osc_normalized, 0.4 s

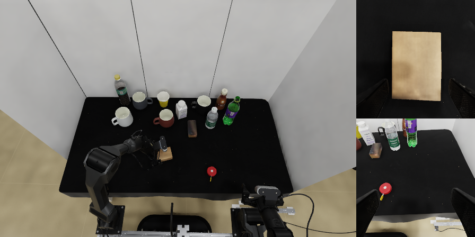R 96 -311 235, 83 0 -55, 0 -100 0, 101. L 293 116 30, 7 -32 -94, -96 -29 2, 87. Camera -98 15 1064, 52 0 -85, 3 -100 2

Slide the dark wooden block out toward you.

[0.000, 0.000, 0.000, 0.000, 0.000, 0.000, -1.00, 0.088, -0.149, 0.239, -0.038, -0.065, 0.422, -0.74]
